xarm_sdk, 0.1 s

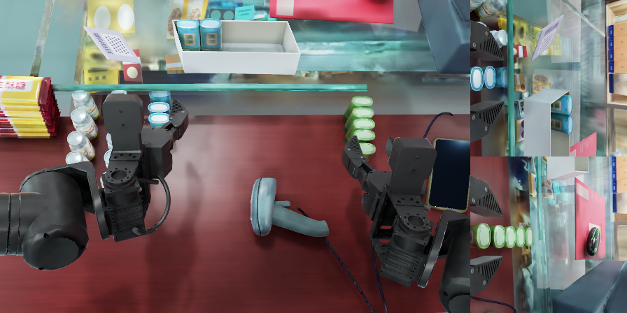R 468 -260 115, 81 -5 -58, -6 -100 0, 55. L 531 116 138, 82 -1 -57, -1 -100 0, 56. Camera 149 2 868, 37 -3 -93, -1 -100 2
right.set_servo_cartesian([468.0, -259.8, 115.0, -179.8, -54.6, -3.6])
right.set_gripper_position(433)
left.set_servo_cartesian([530.7, 115.9, 138.0, 180.0, -55.2, -0.7])
left.set_gripper_position(440)

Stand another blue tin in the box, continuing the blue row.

right.set_servo_cartesian([467.7, -259.8, 114.9, -179.8, -54.6, -3.7])
right.set_gripper_position(439)
left.set_servo_cartesian([528.9, 117.8, 126.5, 180.0, -55.1, -0.7])
left.set_gripper_position(443)
